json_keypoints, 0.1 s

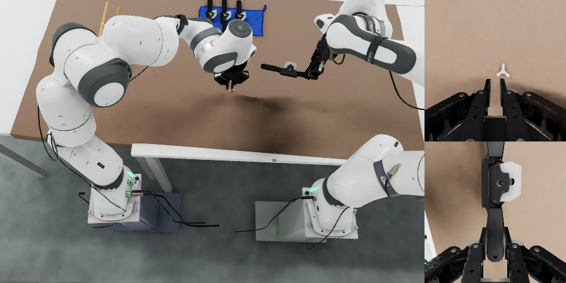R 375 -287 160, -14 23 -96, 96 -20 -19, 24. L 372 -7 52, 6 3 -100, 15 -99 -2, 16. Camera -299 25 1114, 37 2 -93, 7 -100 1
{"right": {"points": [391.4, -314.3, 276.1, 353.6, -282.7, 164.5, 395.7, -291.3, 156.4]}, "left": {"points": [365.2, -11.0, 171.6, 374.5, -24.9, 51.4, 369.2, 10.7, 52.3]}}

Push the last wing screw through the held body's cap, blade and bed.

{"right": {"points": [414.0, -308.0, 268.3, 375.4, -280.4, 157.7, 394.4, -283.1, 152.1]}, "left": {"points": [376.5, -19.8, 149.3, 379.1, -37.7, 29.3, 374.1, -2.0, 29.3]}}
